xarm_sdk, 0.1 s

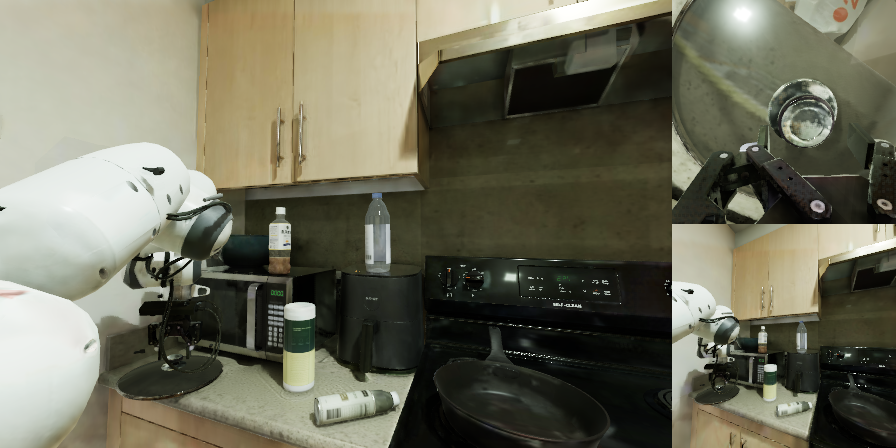R 564 499 50, 1 2 -100, -58 81 1, 71. Camera -33 -312 394, 90 44 5, 44 -90 1
arm.set_servo_cartesian([563.7, 498.6, 50.2, 179.5, 1.0, -144.6])
arm.set_gripper_position(681)

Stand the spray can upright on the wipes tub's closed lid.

arm.set_servo_cartesian([559.0, 486.9, 89.6, 179.9, -0.1, -144.9])
arm.set_gripper_position(675)
